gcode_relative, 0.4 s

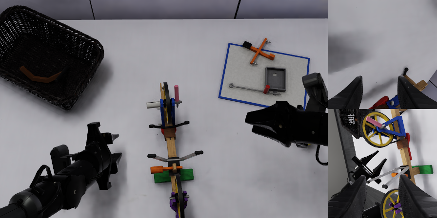R 312 -158 227, 29 79 -54, -16 -51 -84, 34. L 316 130 62, 57 -32 -76, 82 16 54, 38. Camera 28 14 931, 40 0 -92, 1 -100 0

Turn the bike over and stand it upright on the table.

T1 G91 G1 X-0.1 Y-0.3 Z-0.2 A0.0 B0.0 C0.0 S34.2
T2 G91 G1 X-24.7 Y-34.5 Z-7.6 A-5.7 B13.6 C-3.0 S38.9
